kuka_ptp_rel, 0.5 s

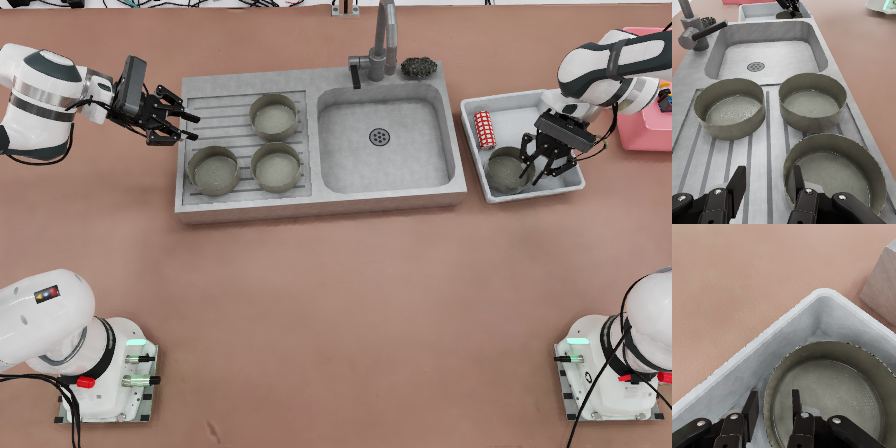R joints -19 27 20 -127 13 122 -153, 409 -434 43, -47 33 -82, 56 83 1, 32. L joints 26 8 -27 -139 -63 124 138, 468 355 176, 1 -79 -62, -100 1 -3, 43. Camera -99 33 1037, 36 1 -93, 0 -100 -1

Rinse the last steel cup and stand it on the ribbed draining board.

R: PTP_REL {A1 -0.25, A2 0.17, A3 0.26, A4 0.00, A5 -0.09, A6 0.09, A7 -0.07}
R: GRIP(31.7)
L: PTP_REL {A1 0.22, A2 0.26, A3 -0.17, A4 0.17, A5 0.12, A6 -0.05, A7 -0.05}
L: GRIP(42.2)
